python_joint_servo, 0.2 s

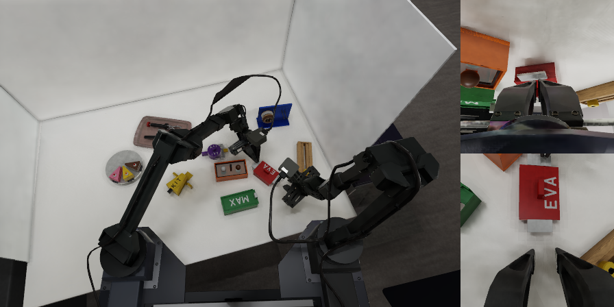R joints 11 5 77 -26 -24 -9, 219 -211 53, 45 28 -85, 69 -71 13, 21. L joints -36 58 -31 141 -82 -57, 330 -108 43, -57 -36 -74, 53 -85 1, 0. Camera -118 6 942, 47 -2 -88, -5 -100 -1
right.servo_j([0.191, 0.082, 1.336, -0.446, -0.420, -0.154])
right.gripper.move(0.021)
left.servo_j([-0.630, 1.015, -0.544, 2.469, -1.435, -0.994])
left.gripper.move(0.000)

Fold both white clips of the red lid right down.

right.servo_j([0.097, 0.196, 1.327, -0.612, -0.609, -0.063])
left.servo_j([-0.631, 1.019, -0.566, 2.471, -1.443, -1.002])
